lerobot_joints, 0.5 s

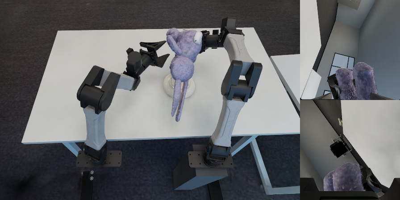R joints -8 125 114 -44 -65 68, 490 -143 249, 36 87 -35, -59 -8 -81, 43. L joints -25 113 59 58 14 -109, 460 -47 233, 78 -62 8, 14 29 95, 74. Camera -184 33 846, 51 -1 -86, 1 -100 1
{"right_j1.pos": -7.5, "right_j2.pos": 124.9, "right_j3.pos": 113.9, "right_j4.pos": -44.5, "right_j5.pos": -64.7, "right_j6.pos": 68.0, "right_grip.pos": 58, "left_j1.pos": -24.7, "left_j2.pos": 112.7, "left_j3.pos": 59.0, "left_j4.pos": 58.4, "left_j5.pos": 13.8, "left_j6.pos": -109.4, "left_grip.pos": 100}

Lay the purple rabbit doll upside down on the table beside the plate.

{"right_j1.pos": -12.4, "right_j2.pos": 120.4, "right_j3.pos": 117.2, "right_j4.pos": -56.6, "right_j5.pos": -38.4, "right_j6.pos": 56.6, "right_grip.pos": 0, "left_j1.pos": -21.5, "left_j2.pos": 105.4, "left_j3.pos": 58.2, "left_j4.pos": 47.3, "left_j5.pos": 23.2, "left_j6.pos": -88.5, "left_grip.pos": 89}
